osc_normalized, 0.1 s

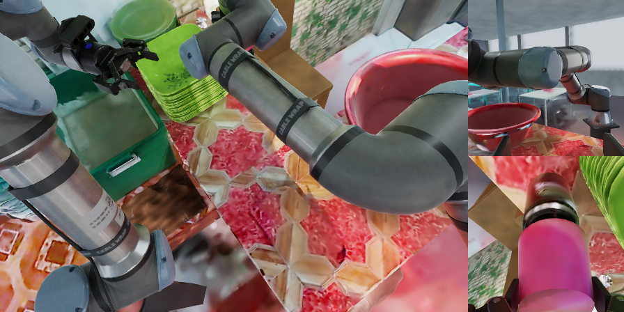R 781 188 406, 52 10 -85, -17 98 1, 70. L 477 332 526, -19 -98 1, -98 19 -2, 87. Camera 87 8 964, 42 18 -89, 19 -98 -10

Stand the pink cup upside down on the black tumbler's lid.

[0.000, 0.000, 0.000, 0.000, 0.000, 0.000, 0.31, 0.000, 0.000, 0.000, 0.000, 0.000, 0.000, -1.00]
